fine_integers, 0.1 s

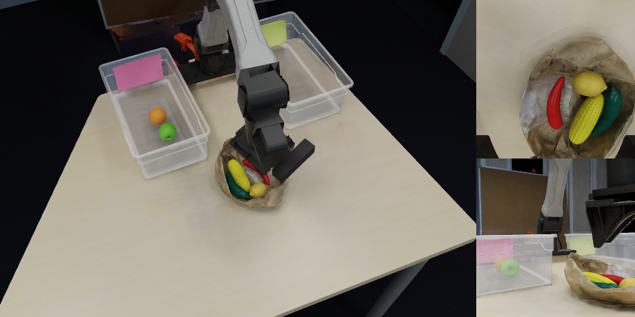R 328 -24 96, -12 13 -98, 39 -91 -16, 40. Camera 887 -258 880, -55 21 -81, 35 94 0
32833,-2354,9578,-29257,-6073,1312,4018

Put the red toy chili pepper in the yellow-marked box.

33899,-1302,8869,-29402,-5848,1037,3995
